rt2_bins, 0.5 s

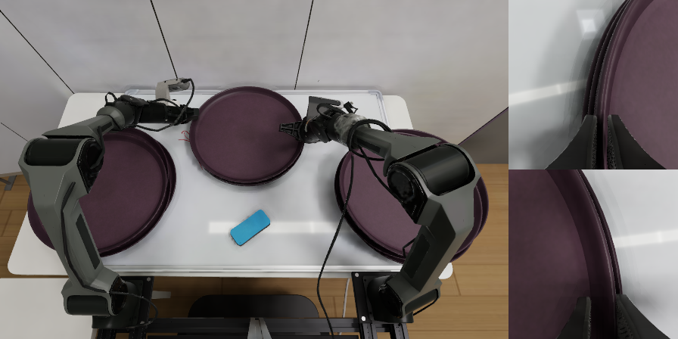R 440 -155 59, 45 8 -89, -10 -99 -14, 13. L 514 180 58, 44 -53 -72, -25 -85 47, 4. Camera -1 -2 761, 42 -1 -91, -2 -100 0

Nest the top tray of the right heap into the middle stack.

0 127 128 128 128 128 128 255 130 130 127 128 128 128 255
